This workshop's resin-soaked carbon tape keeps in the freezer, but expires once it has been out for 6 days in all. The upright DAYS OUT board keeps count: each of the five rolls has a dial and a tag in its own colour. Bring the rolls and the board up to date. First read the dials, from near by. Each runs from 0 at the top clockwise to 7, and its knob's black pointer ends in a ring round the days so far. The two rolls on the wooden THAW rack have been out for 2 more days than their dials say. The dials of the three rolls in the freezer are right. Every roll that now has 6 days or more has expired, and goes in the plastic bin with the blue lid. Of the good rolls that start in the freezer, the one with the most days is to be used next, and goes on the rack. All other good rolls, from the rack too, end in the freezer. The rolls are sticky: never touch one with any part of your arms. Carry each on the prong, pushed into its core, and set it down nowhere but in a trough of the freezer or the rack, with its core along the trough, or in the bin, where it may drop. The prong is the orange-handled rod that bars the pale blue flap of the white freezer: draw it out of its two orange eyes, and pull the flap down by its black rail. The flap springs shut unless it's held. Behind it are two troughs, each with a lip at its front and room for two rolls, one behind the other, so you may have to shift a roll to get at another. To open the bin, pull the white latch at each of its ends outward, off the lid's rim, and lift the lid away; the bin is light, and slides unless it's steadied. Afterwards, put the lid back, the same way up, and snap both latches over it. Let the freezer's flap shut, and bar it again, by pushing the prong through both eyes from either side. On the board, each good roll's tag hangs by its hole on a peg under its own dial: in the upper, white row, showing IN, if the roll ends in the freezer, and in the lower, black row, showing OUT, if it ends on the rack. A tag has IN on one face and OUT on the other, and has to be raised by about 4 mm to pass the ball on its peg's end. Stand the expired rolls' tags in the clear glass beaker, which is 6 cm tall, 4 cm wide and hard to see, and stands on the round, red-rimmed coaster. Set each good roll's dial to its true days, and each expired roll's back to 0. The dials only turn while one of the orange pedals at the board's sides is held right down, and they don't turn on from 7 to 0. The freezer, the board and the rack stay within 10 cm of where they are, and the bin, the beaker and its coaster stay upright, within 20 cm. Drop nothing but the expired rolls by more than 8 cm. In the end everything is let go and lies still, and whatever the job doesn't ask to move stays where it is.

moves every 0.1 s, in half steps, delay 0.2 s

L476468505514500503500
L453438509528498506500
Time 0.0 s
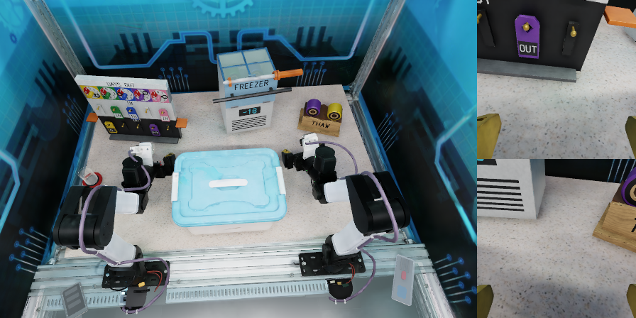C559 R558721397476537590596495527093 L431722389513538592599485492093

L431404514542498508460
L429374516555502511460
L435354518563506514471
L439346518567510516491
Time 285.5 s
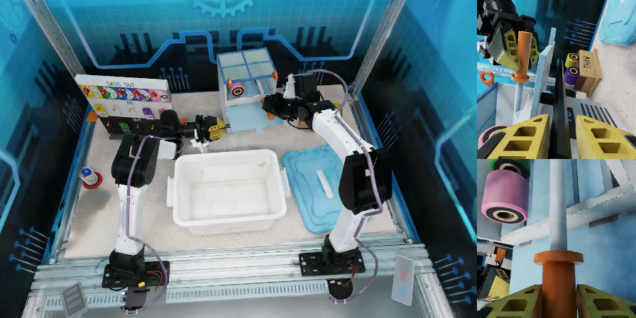C559 R526688417441557557576563516021 L492704407600497508504598480018

R500460500
R500466504504500502490
R498478504
R500492502
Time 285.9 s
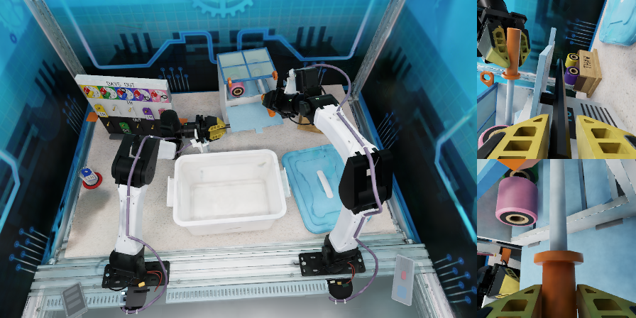C559 R526683417441558557576563515021 L492704407600497508504598480018

R498492502
R498490504
R498488506506500502490
R498488506506500502490
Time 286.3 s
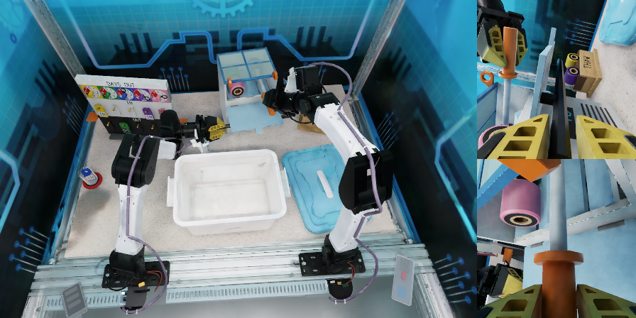C559 R526683417441558556576563515021 L492704407600497508504598480018

R498490506506500502490
R498490506
R498490506
R498490504
R500492504
R500494502
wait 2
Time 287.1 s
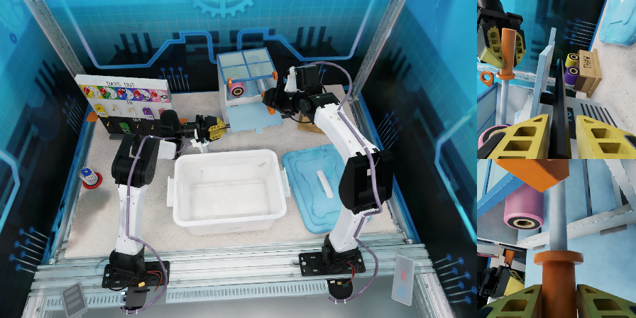C559 R526682418441556557576563516021 L492704407600497508504598480018

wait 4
R500502496
R500502496
R500502496
hold
hold
hold
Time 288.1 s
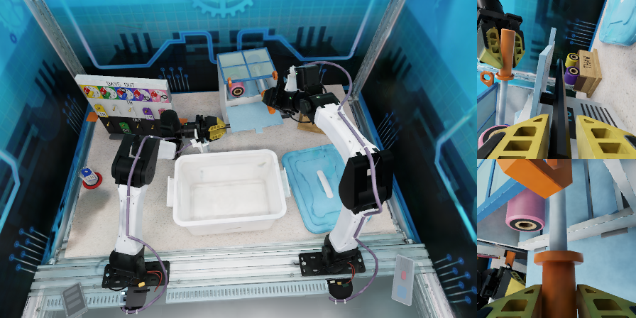C559 R526682418441556558576563516021 L492704407600497508504598480018

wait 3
R502494492
R503492488
R505490478
R506484470
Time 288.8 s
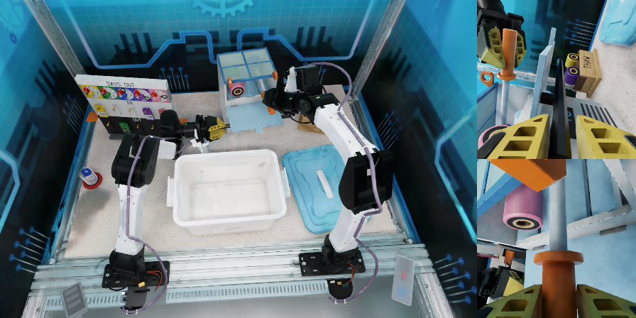C559 R526683417441557557576563516021 L492704407600497508504598480018

R508482464
R508484462
R508488462
R506492464
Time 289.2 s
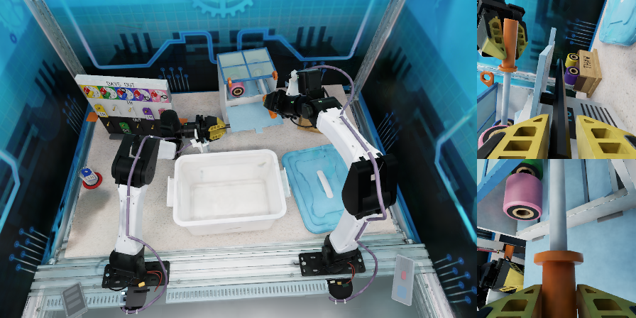C559 R527682412441557557576563516021 L492704407600497508504598480018

R506490466
R504490468
R503488478
R501488482
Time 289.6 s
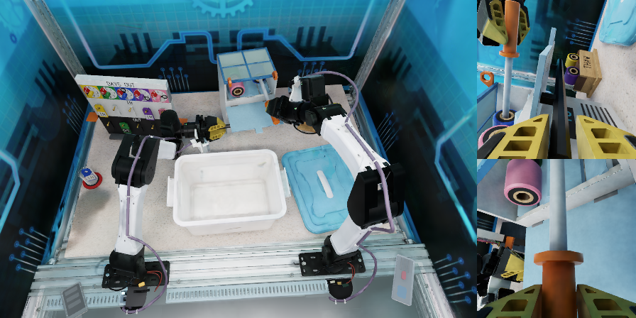C559 R529683406441558556576563515021 L492704407600497508504598480018

R501490486
R501494484
R501494484
R499492484
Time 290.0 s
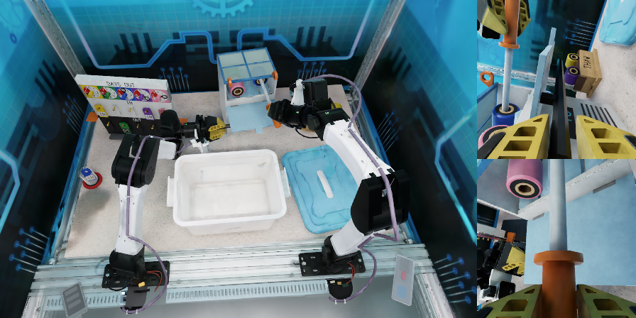C559 R530683403441557557576563515021 L492704407600497508504598480018

R499492484
R499492490
R498490496
R498490500
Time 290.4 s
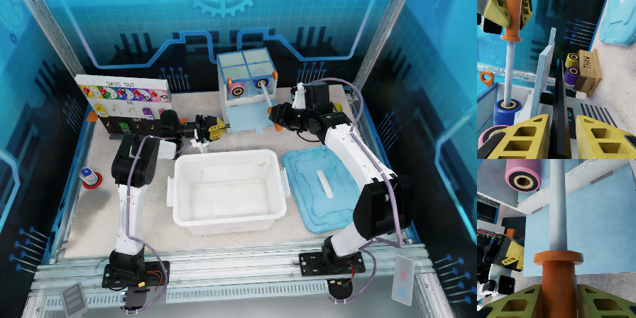C559 R530683401441557557576563515021 L492704407600497508504598480018

R496492500
R496492500
R496492502
R500492502
R500494502
R500496502
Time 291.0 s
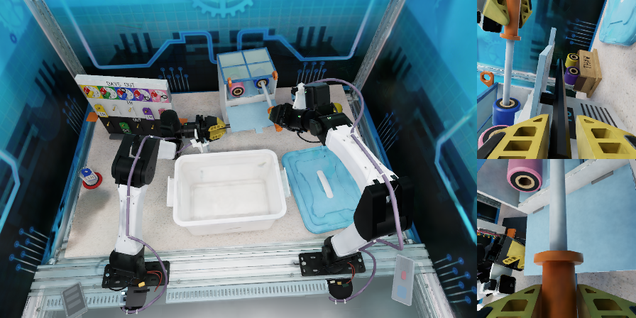C559 R530682401441557557576564516021 L492704407600497508504598480018

hold
hold
hold
hold
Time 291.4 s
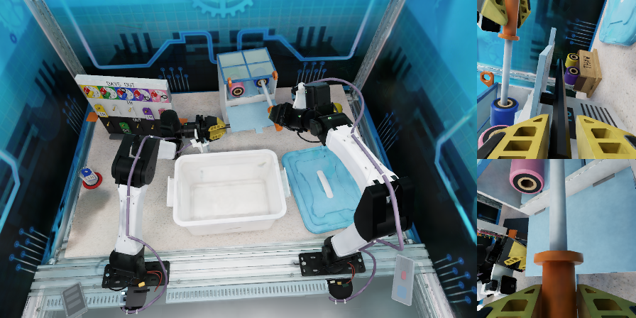C559 R530682401441556558576564516021 L492704407600497508504598480018

R500500494
R501498488498500500490
R501498482
R501502478
R502510474
R502514474
R499514478
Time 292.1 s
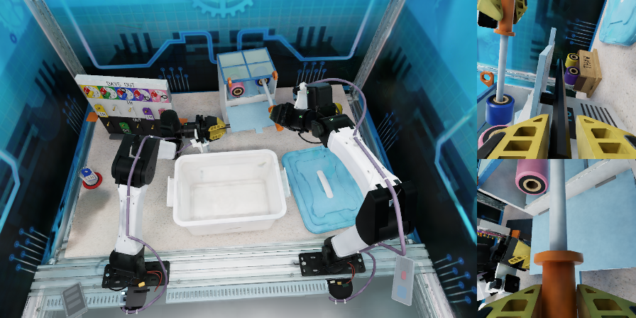C559 R531680399440555559575564517021 L492704407600497508504598480018

R499514478
R499514478
R501514478
R499512484
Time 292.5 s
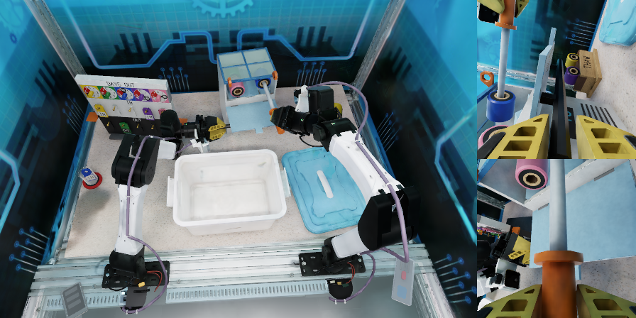C559 R531680396440555559575564516021 L492704407600497508504598480018

R499512488
R498512492
R498514492
R498512492
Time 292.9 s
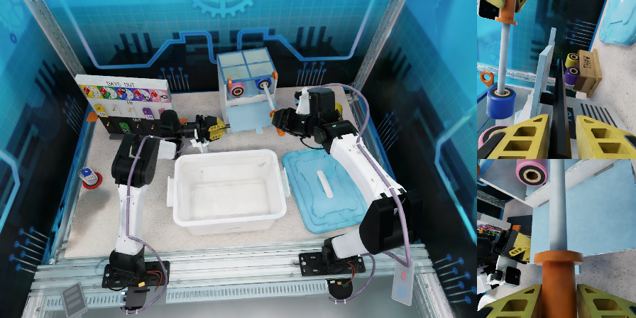C559 R531680395440555559575564516021 L492704407600497508504598480018

R498512492
R498512494
R500512494
R500510494
R500508496
R500506496
R500506498
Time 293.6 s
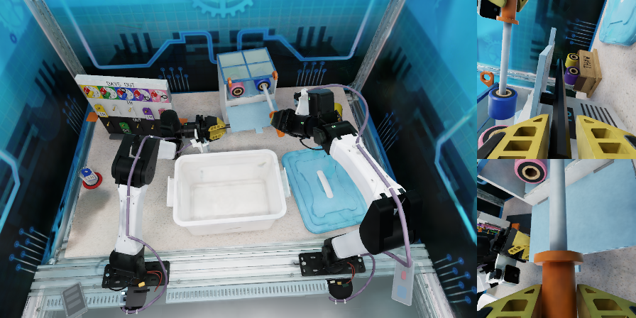C559 R531681394440556558575564516021 L492704407600497508504598480018

R502504498
hold
hold
hold
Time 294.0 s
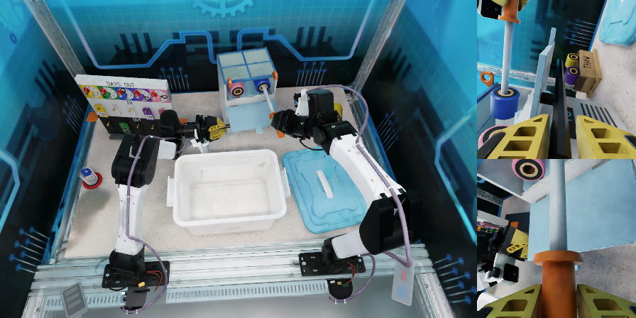C559 R531682394441556557575564515021 L492704407600497508504598480018

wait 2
R503500490
R505500478
R508498470
R508494468
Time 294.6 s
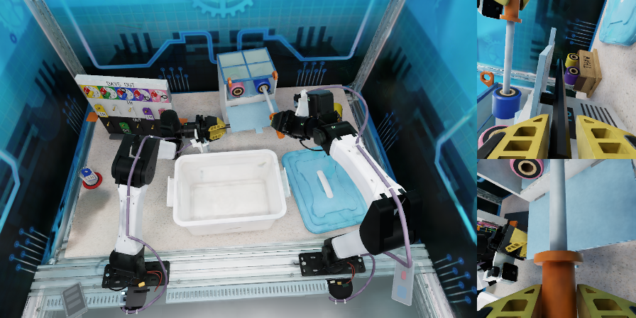C559 R532683392441557557576564515021 L492704407600497508504598480018

R506494470
R506498468
R506502466
R506504462
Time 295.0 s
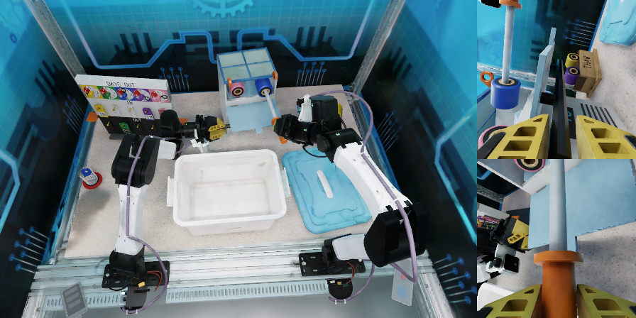C559 R533681387440556558575564516021 L492704407600497508504598480018

R507502456
R509502450496500498490
R510498438498498500490
R508496428
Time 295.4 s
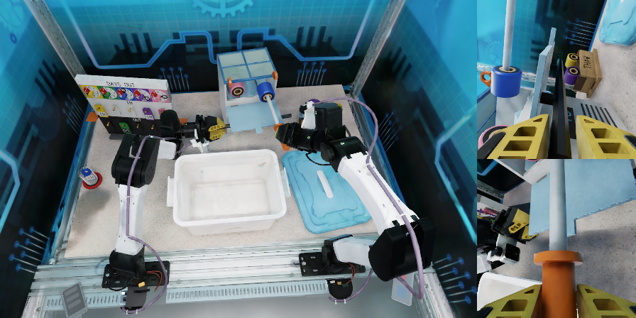C559 R535681380440556558575564516021 L492704407600497508504598480018

R501498418496492502490
R491498413496488504490
R487504421494486506490
R483510417492484508490
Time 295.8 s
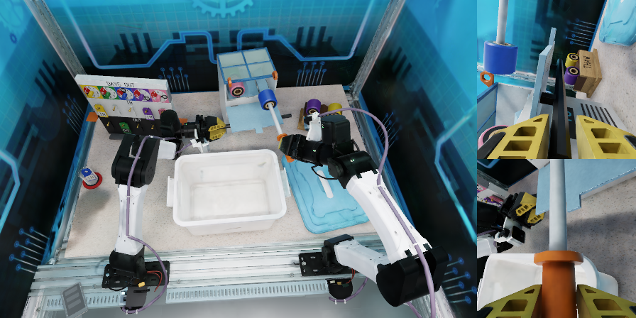C559 R536679368439554557575563520021 L492704407600497508504598480018

R481508413489482509490
R479506413489480509490
R479506409489480511490
R479512409489478511490
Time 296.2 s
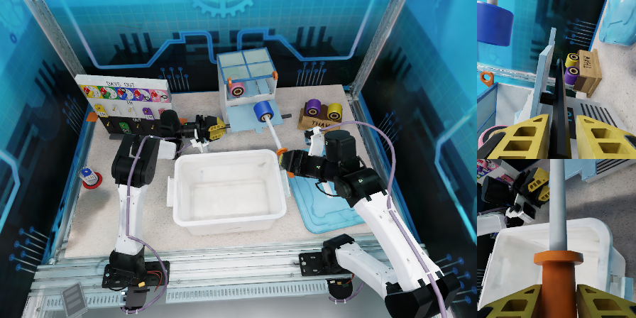C559 R534679354433553552571565526021 L492704407600497508504598480018

R481516409487480511490
R483518411485478511490
R485520411485478511490
R487524413485480511490
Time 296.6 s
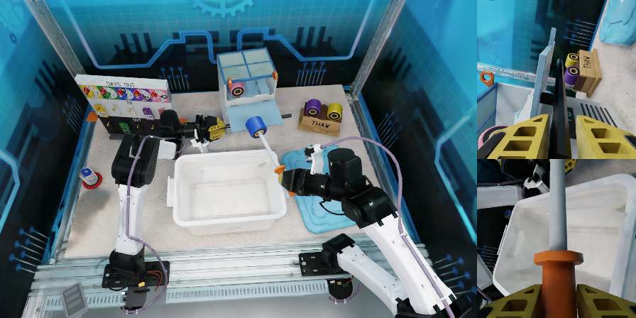C559 R532680340425549545565568534021 L492704407600497508504598480018

R489530411483480509490
R493532415482482507490
R496534426480488505490
R497532452470496494490
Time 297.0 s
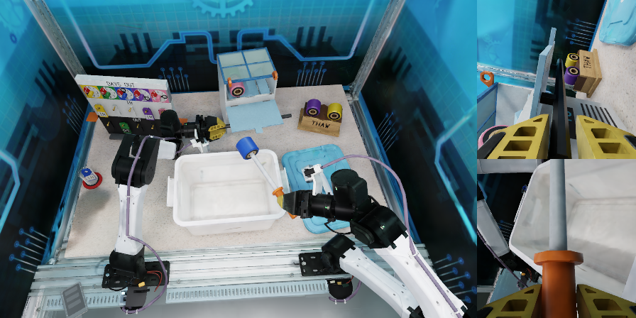C559 R530682323416545532555573541021 L492704407600497508504598480018

R497526476463500484490
R494504508457508473490
R489480521454508469490
R485454525454506471490
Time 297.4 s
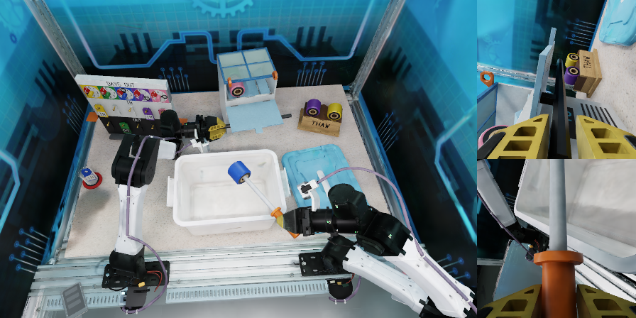C559 R530688316418555519558575533021 L492704407600497508504598480018

R483446519453502475490
R483446511451498475490
R486450505449494473490
R492470496463494480490
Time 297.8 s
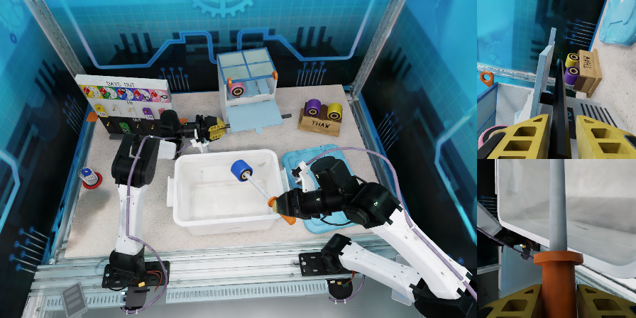C559 R527680322429570510570570514021 L492704407600497508504598480018

R501488486475494489490
R509502477482494493490
R507496482488496497490
R503492488492496500490
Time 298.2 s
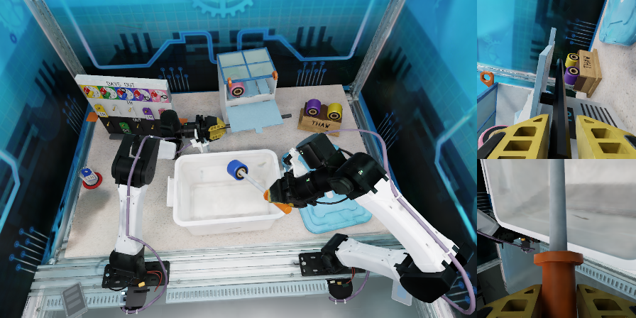C559 R525678323436577499577564506021 L492704407600497508504598480018

R501492490492498500490
R500494492492498500490
R500500496492500500490
R500504498494500498490
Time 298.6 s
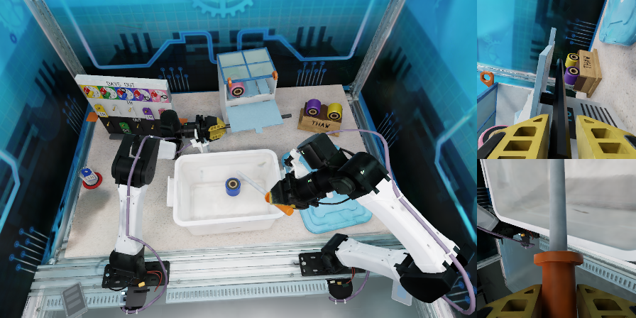C559 R526676322435576498576565506021 L492704407600497508504598480018

R500504500
hold
hold
hold
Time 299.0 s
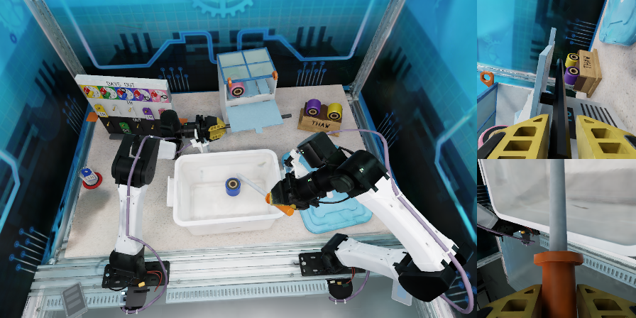C559 R526677322436577496577564504021 L492704407600497508504598480018

hold
R505518490513500511490
R513534481529500520490
R518550473540500528490
R515546479548502535490
R502534502552506537490
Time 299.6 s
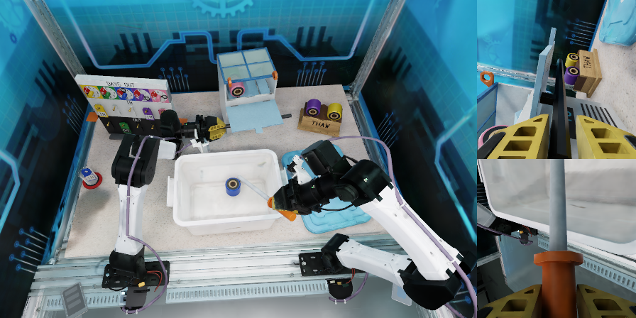C559 R529682317432573500573568510021 L492704407600497508504598480018

R493526518552508537490
R490512537552512535490
R493502548552516535490
R508480573545526525490
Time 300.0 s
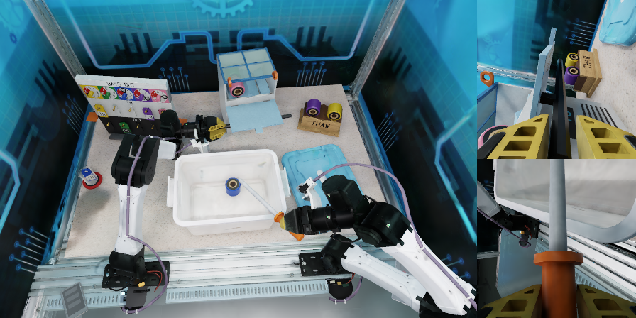C559 R532690312420559513560575529021 L492704407600497508504598480018

R523466589535530514490
R532456600530532508490
R517462559524510505490
R514464543522500501490
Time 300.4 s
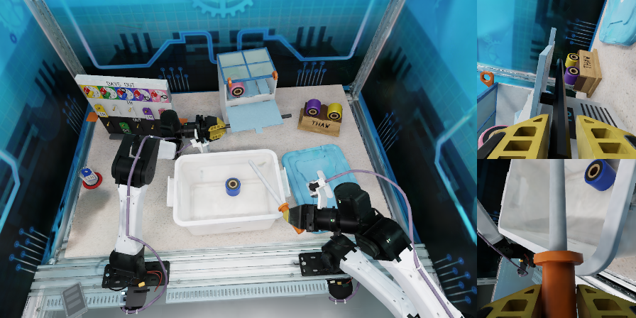C559 R537689326423551539562575526021 L492704407600497508504598480018

R518470543518500497490
R534472566516516495490
R527480552512512495490
R525494552510512495490
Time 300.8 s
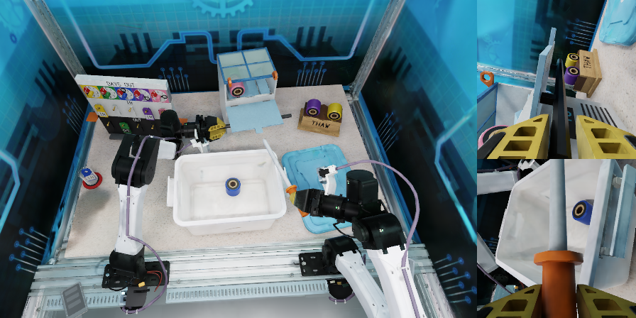C559 R542685335427549548565572524021 L492704407600497508504598480018

R529502560510518495490
R538508578510526493490
R528504566514520495490
R530522572512524493490
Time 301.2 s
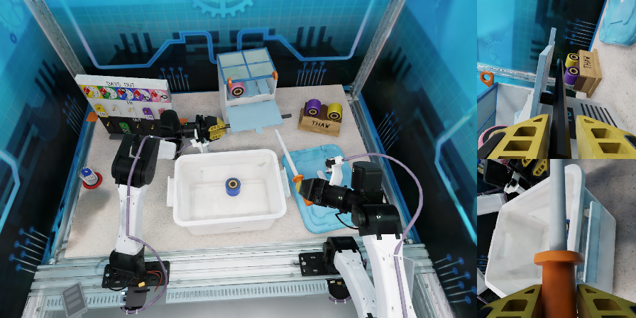C559 R546686342432551554568571518021 L492704407600497508504598480018

R532540576508530492490
R537556588506538492490
R532542576506534494490
R532540578508534494490
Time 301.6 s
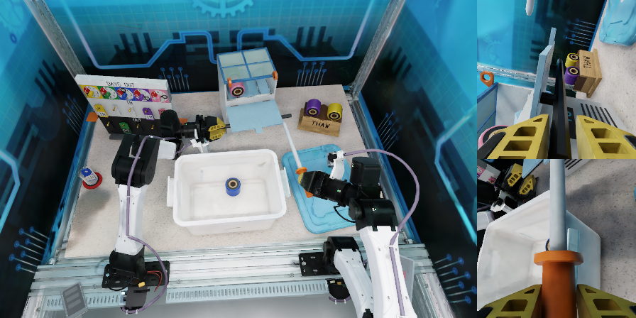C559 R550691350440553560572568512021 L492704407600497508504598480018

R531538580510536497490
R533554586508540496490
R528542572508534496490
R530536576512536497490
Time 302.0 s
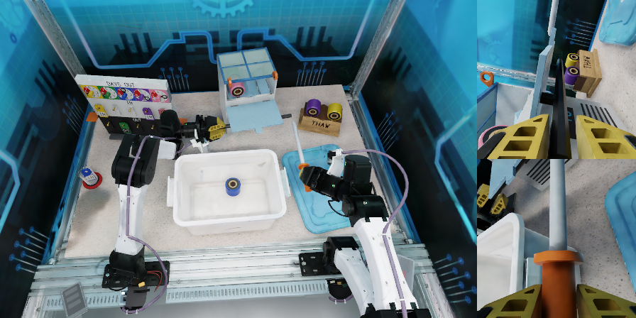C559 R553700358450557566575566500021 L492704407600497508504598480018

R531532580516538497490
R530532576514538497490
R532520574518538497490
R534506578522536497490
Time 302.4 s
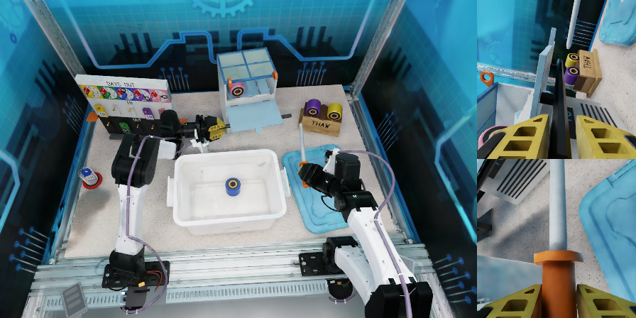C559 R556710366460560569576564488021 L492704407600497508504598480018

R526498564522528499490
R519496547518520499490
R514492535516514501490
R510490531516510501490
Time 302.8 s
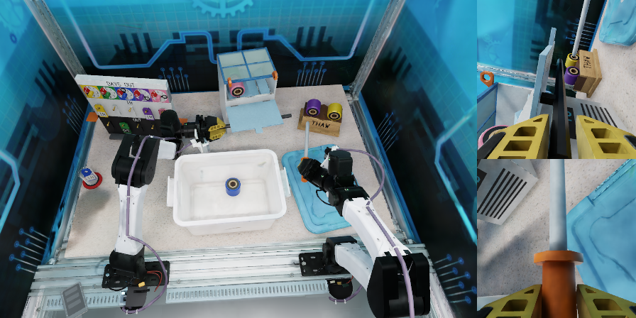C559 R558714374468560573576562482021 L492704407600497508504598480018

R512492535514510501490
R514492541516508501490
R515494547516508501490
R519492553516510501490
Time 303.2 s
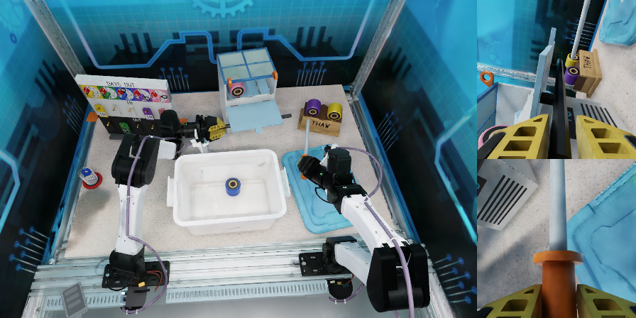C559 R558715376469560574576562482021 L492704407600497508504598480018

R517488553518508501490
R515484555518506501490
R513476553520504501490
R509472549522504499490
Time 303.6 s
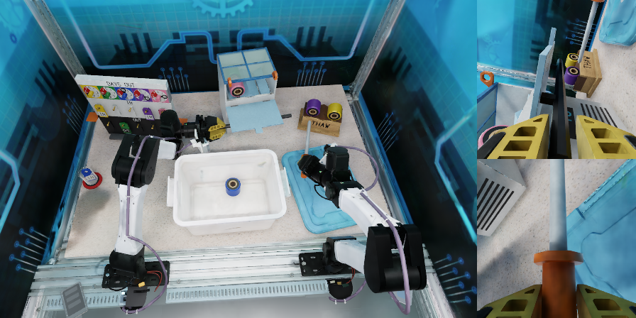C559 R561720380471562573575562478021 L492704407600497508504598480018

R507472545522502499490
R508474543522502499490
R510476541520502499490
R508476541520502499490
